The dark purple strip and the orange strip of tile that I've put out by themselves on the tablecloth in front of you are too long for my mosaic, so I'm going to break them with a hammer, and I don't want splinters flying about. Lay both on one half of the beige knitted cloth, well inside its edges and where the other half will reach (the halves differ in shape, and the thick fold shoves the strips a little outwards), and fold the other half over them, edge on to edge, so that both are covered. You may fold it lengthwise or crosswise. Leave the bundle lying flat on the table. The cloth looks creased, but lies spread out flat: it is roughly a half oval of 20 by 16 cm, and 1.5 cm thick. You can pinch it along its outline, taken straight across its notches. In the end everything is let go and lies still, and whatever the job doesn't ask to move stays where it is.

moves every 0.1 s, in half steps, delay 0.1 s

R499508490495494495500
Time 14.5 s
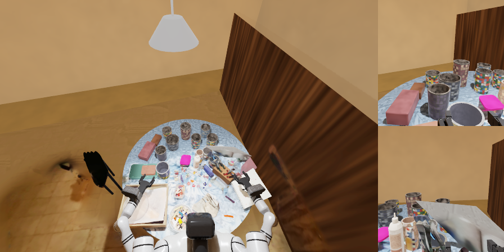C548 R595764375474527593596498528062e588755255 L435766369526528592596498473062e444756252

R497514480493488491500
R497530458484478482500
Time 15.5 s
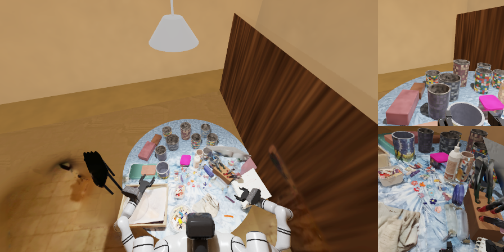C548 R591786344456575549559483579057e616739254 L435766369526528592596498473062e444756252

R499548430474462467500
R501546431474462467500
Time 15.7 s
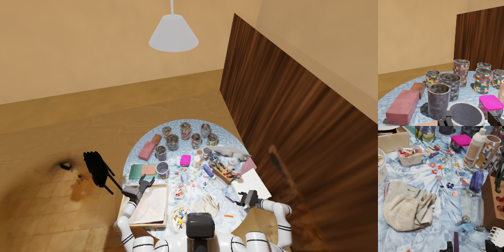C548 R591792336459584535546485588056e620736257 L435766369526528592596498473062e444756252

R499546432474462469500
R500544434476464469495
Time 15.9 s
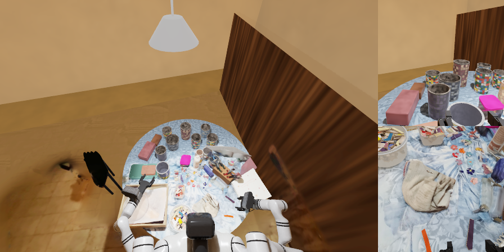C548 R591797329465591521531490594056e622734260 L435766369526528592596498473062e444756252

R500542437476464469495
R503530457483474478500
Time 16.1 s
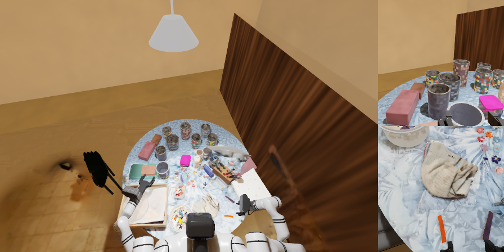C548 R590802321474596508518497598052e623733264 L435766369526528592596498473062e444756252

R501518476490484485500
R500508488495492493500
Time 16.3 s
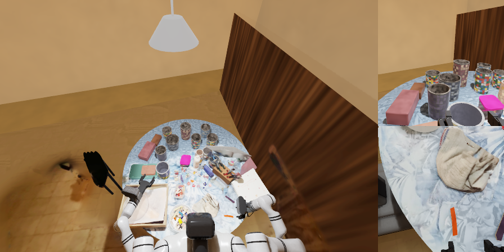C548 R590804318479598503512500599052e623733266 L435766369526528592596498473062e444756252

hold
hold
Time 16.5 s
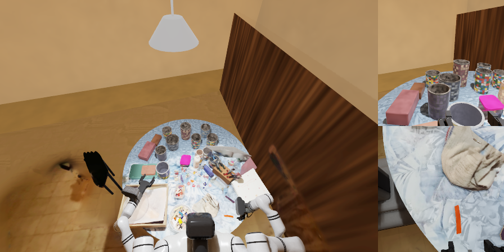C548 R590804318479598502511500599052e623733267 L435766369526528592596498473062e444756252

hold
R496510501
R490518501
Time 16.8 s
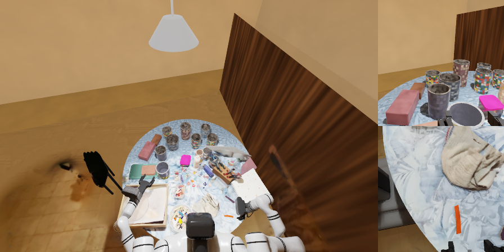C548 R590805318479598502510500599052e622734267 L435766369526528592596498473062e444756252

R474538501500500500490
R462554503500500500490
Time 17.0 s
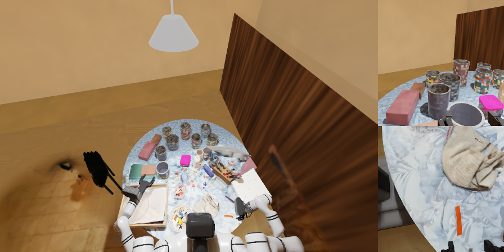C548 R588808318480598502510500599048e621736267 L435766369526528592596498473062e444756252

R456560504500500502488
R458562505500500502493
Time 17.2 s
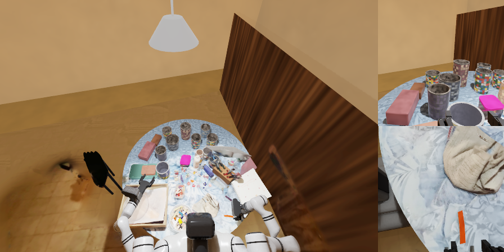C548 R584815318480598502510501599040e618739267 L435766369526528592596498473062e444756252

R468550504500500502494
R478536505
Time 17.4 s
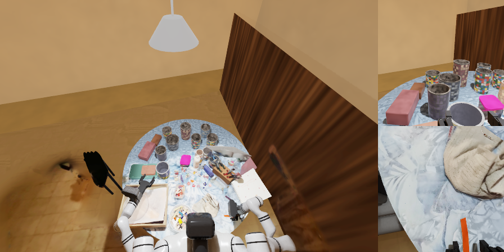C548 R581820318479598501510501599036e615741267 L435766369526528592596498473062e444756252

R490526503
R494522501
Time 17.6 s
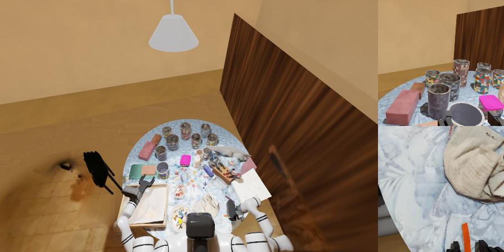C548 R579823319479598502510501599035e614743267 L435766369526528592596498473062e444756252

R496518501
R498518500
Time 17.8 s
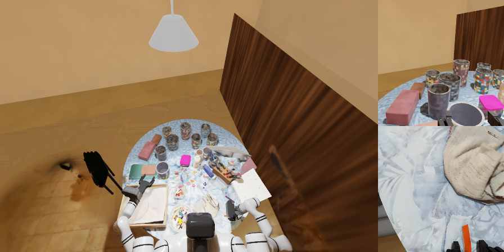C548 R579825319479598502510501599035e613743267 L435766369526528592596498473062e444756252

R498514500
R498510500
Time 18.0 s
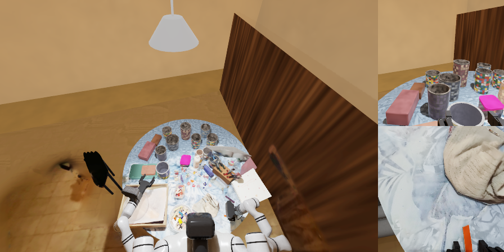C548 R579826319479598502510500600033e613743267 L435766369526528592596498473062e444756252

R500508498
R500506498
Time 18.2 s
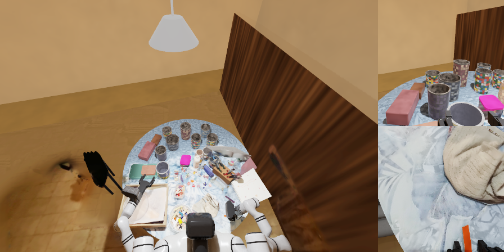C548 R579826319479598502510500599033e613743267 L435766369526528592596498473062e444756252

R499502496
R499502496
R499502496
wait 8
R499498496500500500485
R499496496500500500485
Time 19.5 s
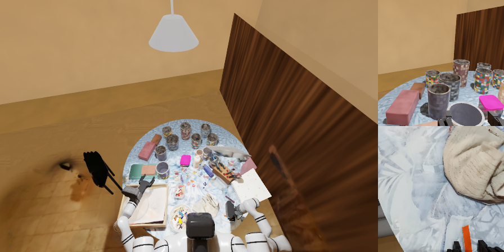C548 R579826319479598502510500599028e613743267 L435766369526528592596498473062e444756252

R500498498500500498472
R502500500500500498480
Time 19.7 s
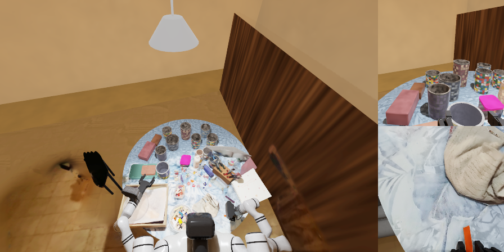C548 R579825318479598502510500599009e613743267 L435766369526528592596498473062e444756252

R500500502500500500492
R500500502
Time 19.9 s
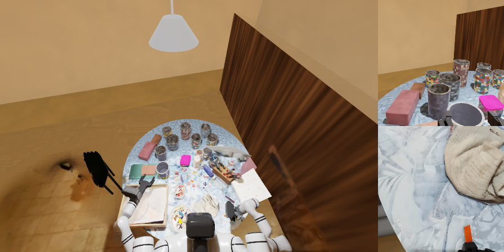C548 R579826318479598502510500599000e613743267 L435766369526528592596498473062e444756252

R502490502
R504478501
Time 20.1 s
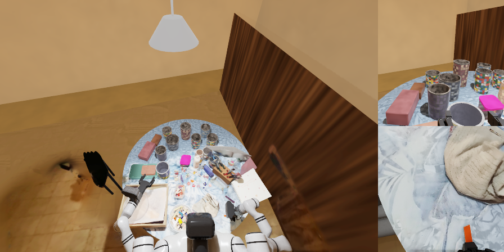C548 R579825318479598502510500599000e613743267 L435766369526528592596498473062e444756252

R494462501500506500500
R484452502500512500500
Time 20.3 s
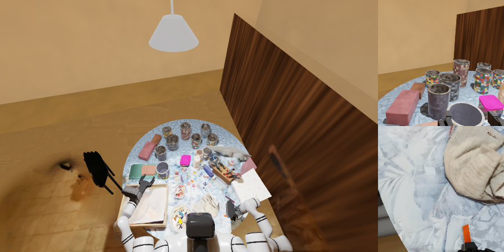C548 R579821319479598502513500599000e614743267 L435766369526528592596498473062e444756252

R446456505500526500500
R418466506500540500500
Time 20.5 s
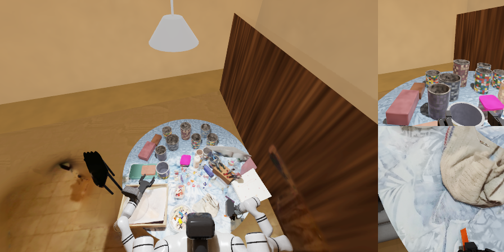C548 R575816319480598504524500597000e612744268 L435766369526528592596498473062e444756252

R392472508502544502500
R390476510500548500500
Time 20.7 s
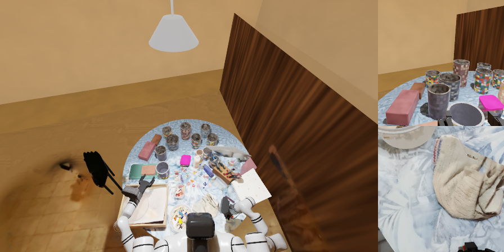C548 R565813320481598508541500591000e605748271 L435766369526528592596498473062e444756252

R382474511500546502500
R382472511502546502500
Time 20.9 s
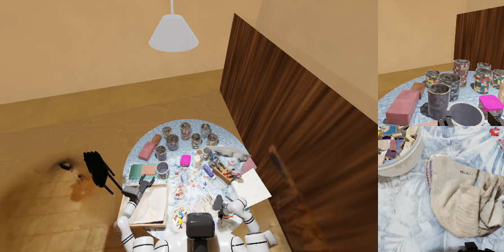C548 R553811321483598511557501582000e595753275 L435766369526528592596498473062e444756252

R384472509502546502500e408516552
R388472508502544502500e410504556
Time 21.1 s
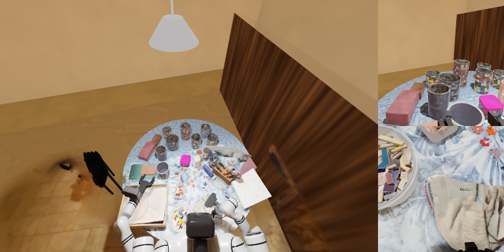C548 R541808321485598514572501569000e585755279 L435766369526528592596498473062e444756252

R423480510502528500500
R446486505500516500500
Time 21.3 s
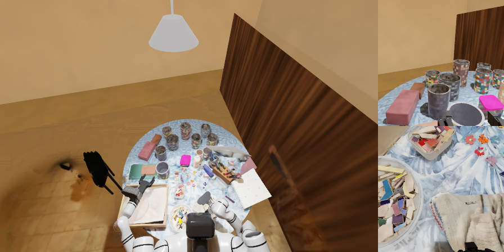C548 R532806322487598517580500560000e578755284 L435766369526528592596498473062e444756252

R476494501500510498500
R492498501
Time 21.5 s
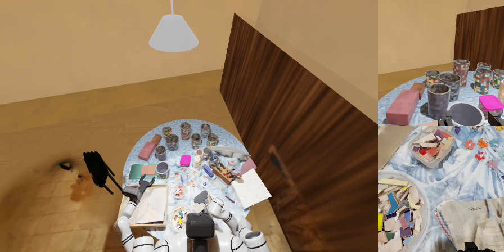C548 R529805323488598517582500557000e575754286 L435766369526528592596498473062e444756252

hold
hold
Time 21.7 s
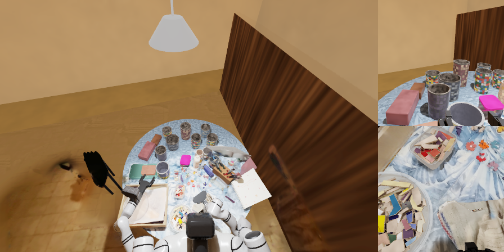C548 R529805323488598517582500557000e575754286 L435766369526528592596498473062e444756252

hold
R516502498500494500514
R530502498500488500506
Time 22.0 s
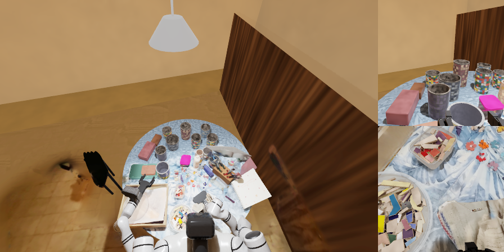C548 R530805322488598517581500559002e577754286 L435766369526528592596498473062e444756252

R562504496500476500506e591484504
R588504495500466500500e625470498
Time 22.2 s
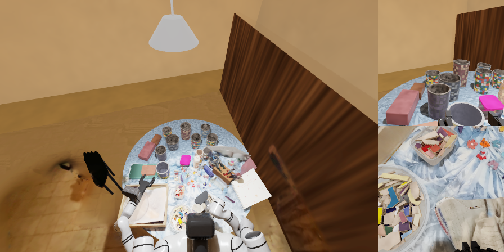C548 R534805322485598516575501566005e584753286 L435766369526528592596498473062e444756252

R612508494500462498509
R612506492500462498508
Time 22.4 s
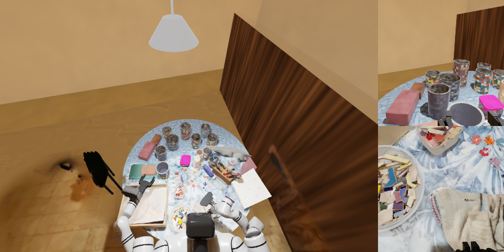C548 R545806321483598514564500577009e597749284 L435766369526528592596498473062e444756252

R614506490500464498511
R614506490500462500507
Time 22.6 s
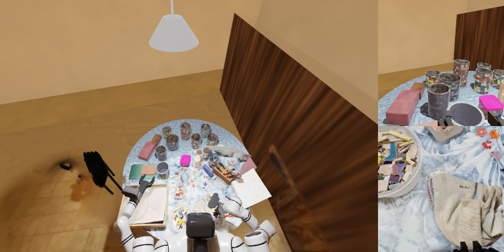C548 R556806320482598511551500586016e608744279 L435766369526528592596498473062e444756252

R616508489498462498510
R614506490498464498507
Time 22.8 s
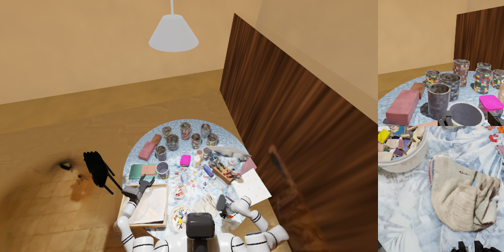C548 R568807319480598508537500593022e617738274 L435766369526528592596498473062e444756252

R606504491500466500510
R601506489500468500507
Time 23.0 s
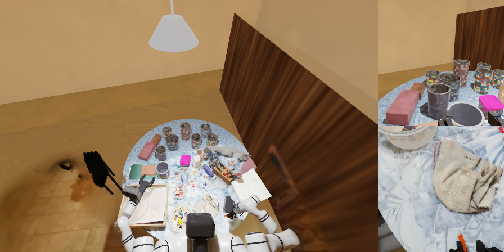C548 R579808319479598505523500597028e623732270 L435766369526528592596498473062e444756252

R574504493498478500506
R548500496498488498500
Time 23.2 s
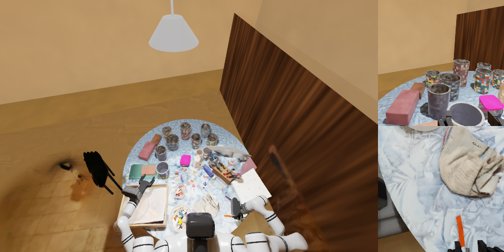C548 R588809318479598502513500599032e626729268 L435766369526528592596498473062e444756252

R518498500500494500500
R504500501
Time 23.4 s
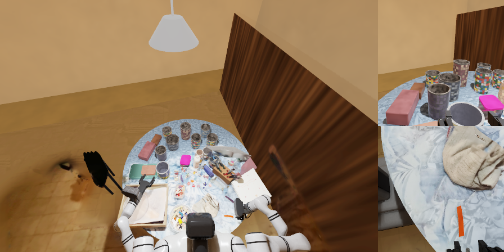C548 R590808318480598502511501599033e627727267 L435766369526528592596498473062e444756252

hold
hold
